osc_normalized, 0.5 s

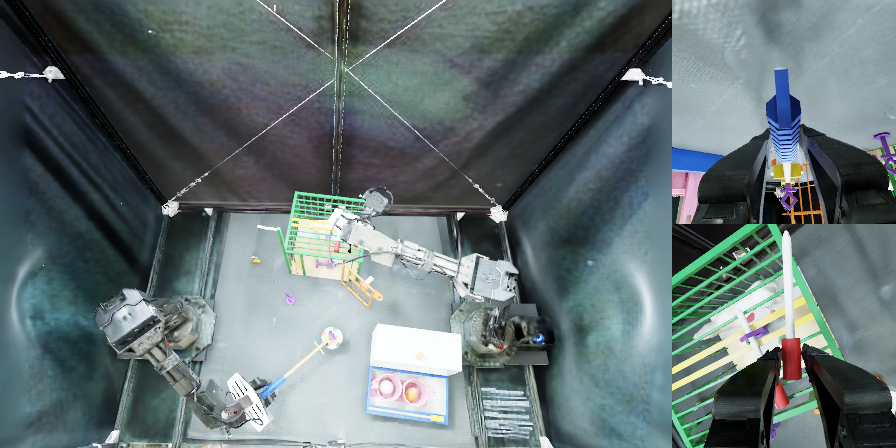R 236 -55 255, 46 -6 -89, -51 -83 -21, 14. L -166 168 64, 33 -38 -86, 76 65 0, 20. Camera -216 10 1234, 44 -1 -90, 1 -100 2

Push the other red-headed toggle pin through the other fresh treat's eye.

[-0.147, 0.388, -0.018, 0.106, -0.022, 0.317, 1.00, 0.000, 0.000, 0.000, 0.000, 0.000, 0.000, 1.00]
